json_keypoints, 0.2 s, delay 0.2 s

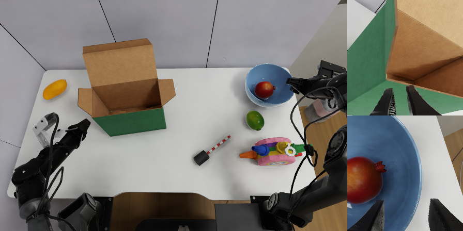R 418 -452 148, 49 1 -87, -31 -93 -19, 39. L 253 303 240, 84 -26 -48, 16 -72 67, 13. Camera 1 -3 862, 41 3 -91, 0 -100 -4
{"right": {"points": [358.5, -453.7, 252.7, 426.9, -424.8, 153.9, 408.8, -480.0, 142.9]}, "left": {"points": [152.1, 334.3, 297.6, 255.4, 291.6, 251.1, 250.1, 315.1, 229.1]}}

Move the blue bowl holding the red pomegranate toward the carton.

{"right": {"points": [359.1, -461.0, 249.5, 426.0, -430.0, 150.2, 407.5, -485.9, 138.4]}, "left": {"points": [137.9, 328.8, 293.1, 240.3, 285.8, 244.9, 235.0, 308.8, 223.7]}}
